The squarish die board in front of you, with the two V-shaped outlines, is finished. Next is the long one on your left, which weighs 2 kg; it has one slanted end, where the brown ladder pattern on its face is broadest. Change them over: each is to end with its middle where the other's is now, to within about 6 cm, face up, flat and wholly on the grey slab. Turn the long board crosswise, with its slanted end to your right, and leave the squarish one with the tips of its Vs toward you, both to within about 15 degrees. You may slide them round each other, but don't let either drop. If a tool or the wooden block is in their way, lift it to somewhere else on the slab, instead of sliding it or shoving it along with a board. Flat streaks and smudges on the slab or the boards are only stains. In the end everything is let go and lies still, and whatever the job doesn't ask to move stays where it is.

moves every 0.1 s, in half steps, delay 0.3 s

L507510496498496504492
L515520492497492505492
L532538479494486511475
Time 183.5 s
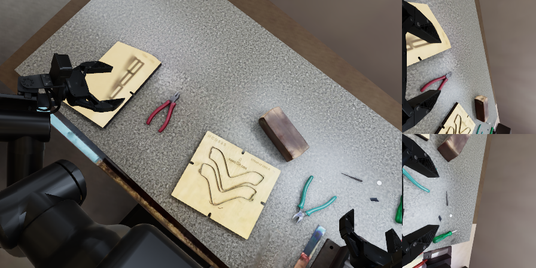C577 R614696238540559570588497453103e529686151 L441694334576557532538500408103e387678232

L541556471491478516478e489484472
L555560462486478518464e485486484
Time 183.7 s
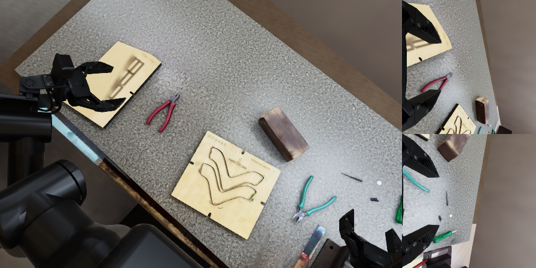C577 R614696238540559570588497453103e529686151 L442695335574558533541501409100e388678231

L554568458483478520474
L559560464486478518464
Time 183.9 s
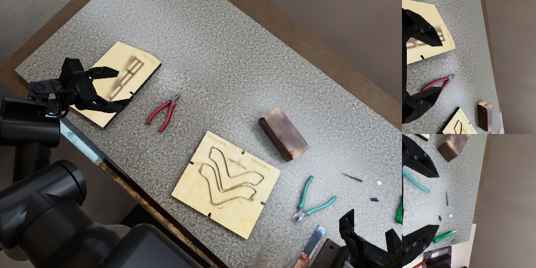C577 R614696238540559570588497453103e529686151 L445699334568562538548501412088e388677229

L563554466486480515475
L553536475492488509477
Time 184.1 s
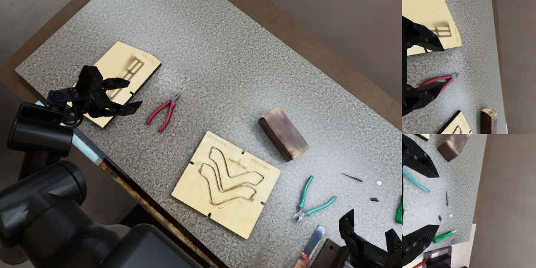C577 R614696238540559570588497453103e529686151 L448707330559570541556500417068e388676228

L542520484496494504488
L517510493497496503493
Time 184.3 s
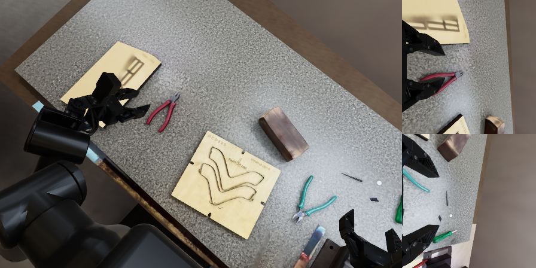C577 R614696238540559570588497453103e529686151 L453714327550576542564500423048e390678230

L510500499
hold
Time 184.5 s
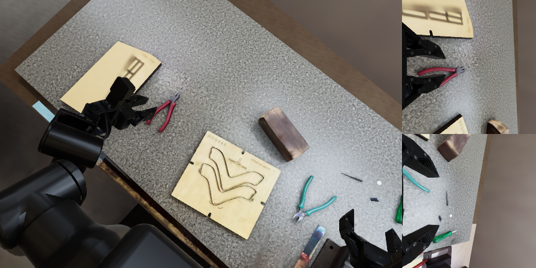C577 R614696238540559570588497453103e529686151 L457717325546578542567501426035e393681232

hold
hold
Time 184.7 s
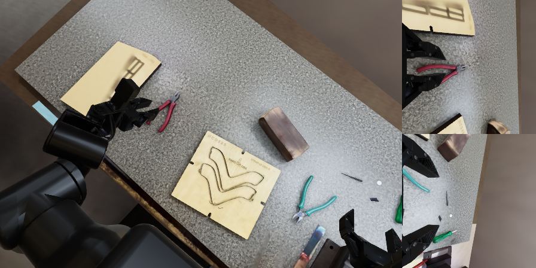C577 R614696238540559570588497453103e529686151 L459718324545579542568500426031e394682233

hold
L503512503
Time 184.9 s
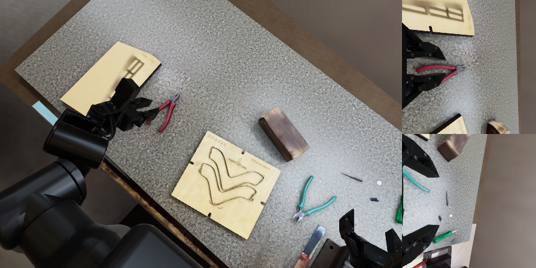C577 R614696238540559570588497453103e529686151 L459718324545579542568500426031e394682233

L505522506500504500500
L514544509
L518562514
L516554509
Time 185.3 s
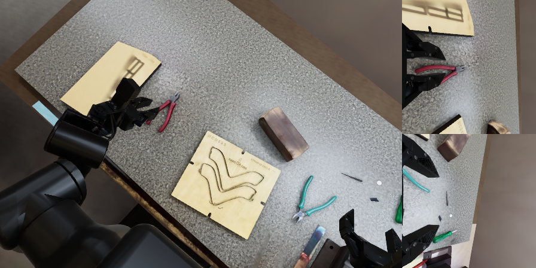C577 R614696238540559570588497453103e529686151 L459719325545579542567501426031e394682233

L514536506e498500504
L510516502499502499469e493498507
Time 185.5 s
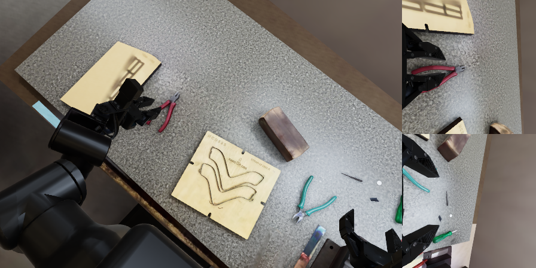C577 R614696238540559570588497453103e529686151 L461724327545579542566501425031e395682233

L499504501500502500469
L499500501500500500479
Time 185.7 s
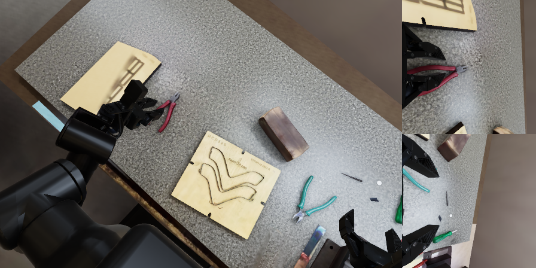C577 R614696238540559570588497453103e529686151 L462728327545579541566501425031e396683233

L499502501500500500487
L499502501500500500487
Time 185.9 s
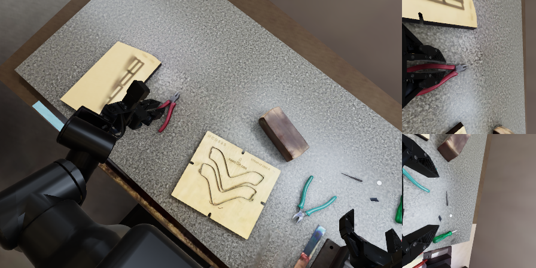C577 R614696238540559570588497453103e529686151 L463730328546579540566500425021e395682234

L497502500500500500487
L499500499
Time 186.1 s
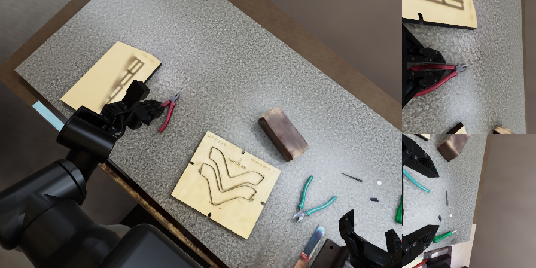C577 R614696238540559570588497453103e529686151 L463730328546579540566500425014e395682233

hold
hold
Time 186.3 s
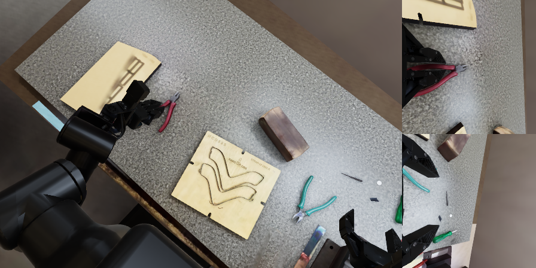C577 R614696238540559570588497453103e529686151 L463730328546579541566500425014e395682233

hold
L499486499
L499472499
L501438510
L503414519
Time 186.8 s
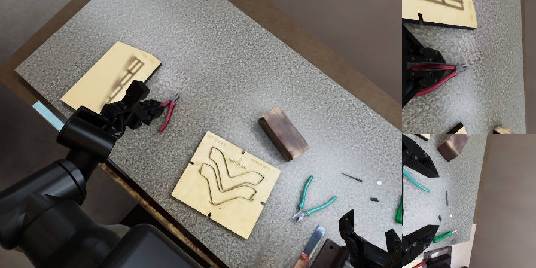C577 R614696238540559570588497453103e529686151 L463730327546579540566500425014e395682234

L501424552506498498490
L495448579506496498490
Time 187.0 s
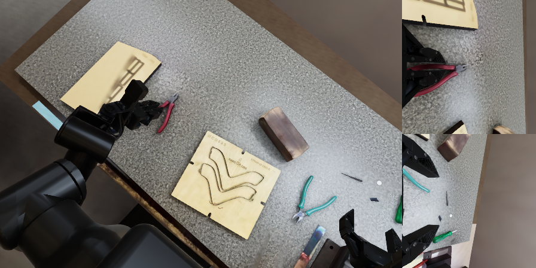C577 R614696238540559570588497453103e529686151 L462727327545580539566499425014e395683235

L483472611504492499490
L478484629503490500490
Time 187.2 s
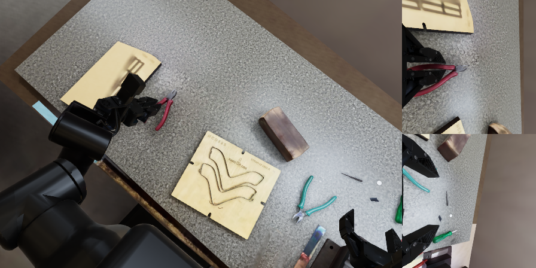C577 R614696238540559570588497453103e529686151 L461720328545580539567499426014e395683241

L476488639503488500490
L476486642504488499490
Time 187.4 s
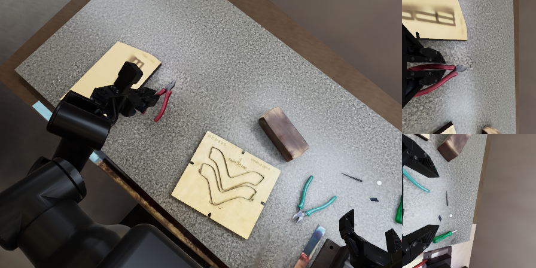C577 R614696238540559570588497453103e529686151 L460717337545580541568499427014e396684249

L476486642504490499490
L475486640503490497490
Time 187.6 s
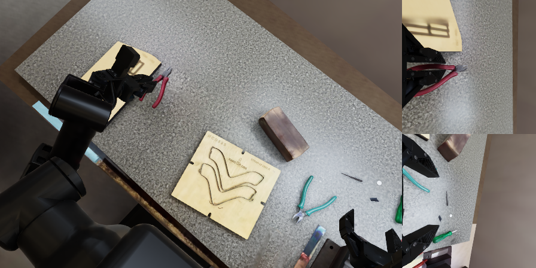C577 R614696238540559570588497453103e529686151 L457717349543580542571499430014e397684259

L475484640503488497490
L475484640503488500490
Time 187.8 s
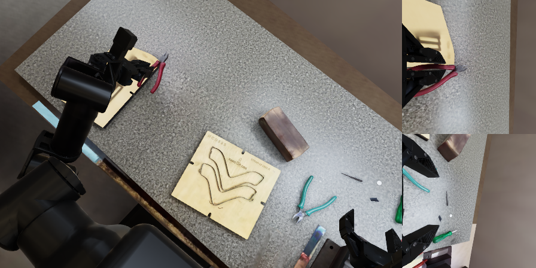C577 R614696238540559570588497453103e529686151 L454717362541580544574500433014e400683268

L477484640503490500490
L479484639504490499490
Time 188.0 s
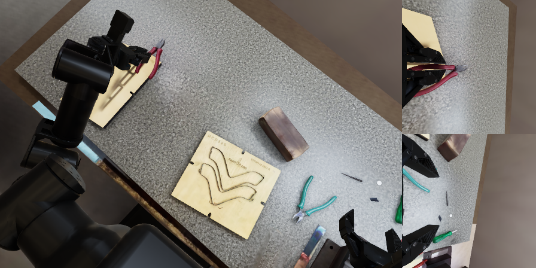C577 R614696238540559570588497453103e529686151 L451717375539580546576499436014e402681277

L478484638504488499490
L479484633501488499490
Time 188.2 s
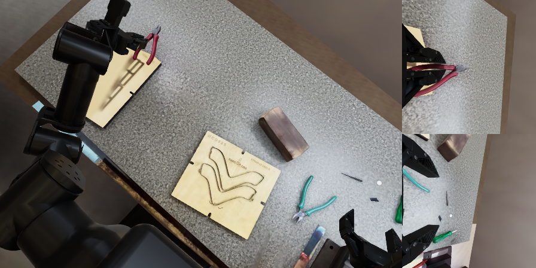C577 R614696238540559570588497453103e529686151 L448717389537580547579500439014e405677286

L485496607501492499490
L489508582503494497490
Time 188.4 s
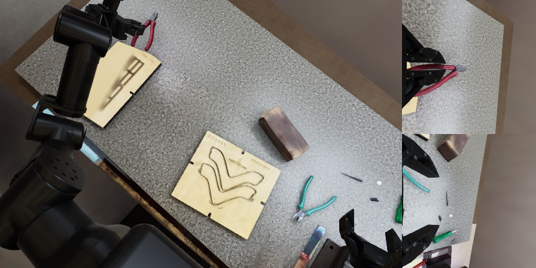C577 R614696238540559570588497453103e529686151 L445717402535580549581500442014e408672294

L496542544
L500560518
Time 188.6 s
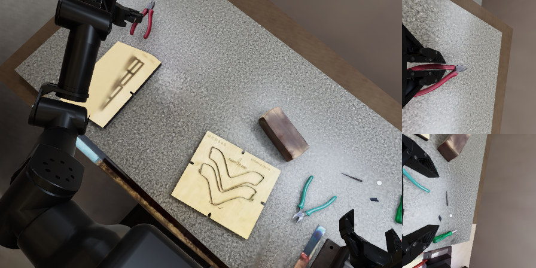C577 R614696238540559570588497453103e529686151 L443718414533580550584500445014e412666302

L505552503
L507538499
